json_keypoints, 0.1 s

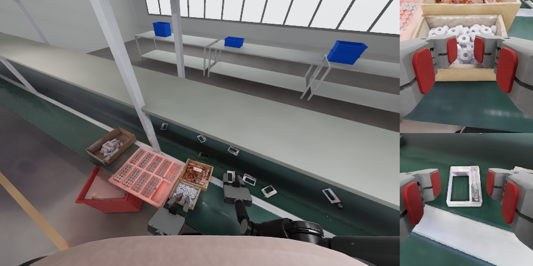R 509 -234 28, 80 -10 -59, -15 -99 -4, 78. L 360 90 55, 77 -30 -57, -38 -92 -3, 32. Base. Camera 80 2 940, 69 -1 -73, 0 -100 1
{"right": {"points": [413.1, -222.0, 99.2, 516.6, -185.9, 30.2, 501.8, -282.5, 26.7]}, "left": {"points": [267.9, 126.3, 123.7, 349.8, 66.4, 54.7, 369.6, 114.3, 56.1]}, "base": [0.0, 0.0, 0.000]}

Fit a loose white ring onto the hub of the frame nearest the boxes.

{"right": {"points": [412.9, -222.0, 99.0, 516.5, -186.2, 30.2, 501.8, -282.2, 26.6]}, "left": {"points": [266.8, 126.3, 123.0, 348.8, 66.4, 54.0, 368.6, 114.2, 55.4]}, "base": [-0.1, 0.2, 0.000]}
